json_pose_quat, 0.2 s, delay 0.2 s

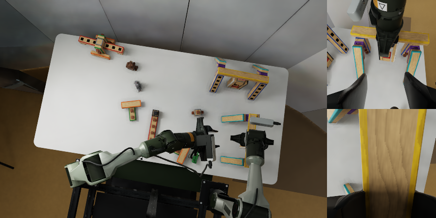R 266 -387 171, -1 -24 -97, 6 -97 24, 31. L 245 -227 262, 20 -80 -56, -97 -26 2, 49. Camera 210 -23 1295, 11 2 -99, 18 -98 0
{"right": {"position": [0.266, -0.387, 0.171], "rotation": [0.121, 0.992, 0.027, -0.006], "gripper": 0.031}, "left": {"position": [0.245, -0.227, 0.262], "rotation": [0.293, 0.703, -0.534, 0.368], "gripper": 0.049}}

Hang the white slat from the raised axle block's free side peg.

{"right": {"position": [0.275, -0.407, 0.167], "rotation": [0.155, 0.986, 0.065, 0.014], "gripper": 0.000}, "left": {"position": [0.238, -0.234, 0.268], "rotation": [0.301, 0.690, -0.548, 0.365], "gripper": 0.050}}
